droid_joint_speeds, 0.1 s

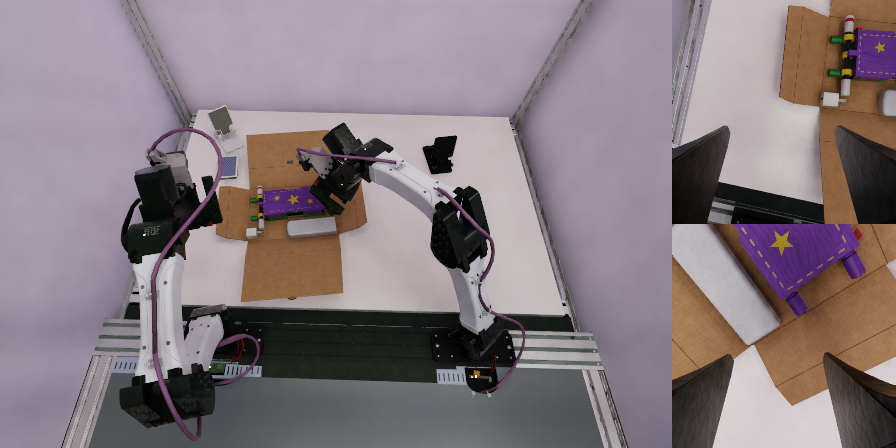R joints 41 124 111 -51 -13 -20, 355 41 102, 17 45 -88, 91 -42 -3, 73. L joints 13 48 58 -50 1 -1, 235 357 230, 76 17 -63, 22 -98 1, 86. Camera -187 29 930, 49 1 -87, 3 -100 0

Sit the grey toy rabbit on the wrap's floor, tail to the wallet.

[-0.07, 0.07, 0.14, 0.05, 0.38, 0.47, 0.11, 0.00, 0.00, 0.00, 0.00, 0.00, 0.00, 0.00]
